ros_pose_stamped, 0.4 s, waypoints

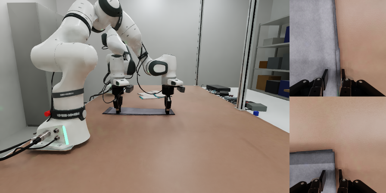R 438 -151 24, 0 0 -100, 3 -100 0, 30. L 123 -155 22, 0 0 -100, -9 -100 0, 30. Camera 331 -1159 340, -4 98 -21, 100 4 0
right_pose: {position: {x: 0.4377, y: -0.1505, z: 0.0244}, orientation: {x: -1.000, y: -0.017, z: 0.000, w: 0.001}}
right_gripper: {position: 0.0303}
left_pose: {position: {x: 0.1227, y: -0.1546, z: 0.0222}, orientation: {x: -0.999, y: 0.045, z: 0.001, w: 0.001}}
left_gripper: {position: 0.0297}

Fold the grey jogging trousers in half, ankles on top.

right_pose: {position: {x: 0.4406, y: -0.1474, z: 0.0734}, orientation: {x: -0.998, y: -0.055, z: 0.000, w: -0.001}}
right_gripper: {position: 0.0398}
left_pose: {position: {x: 0.1304, y: -0.1347, z: 0.0748}, orientation: {x: -0.999, y: 0.045, z: 0.001, w: 0.001}}
left_gripper: {position: 0.0403}
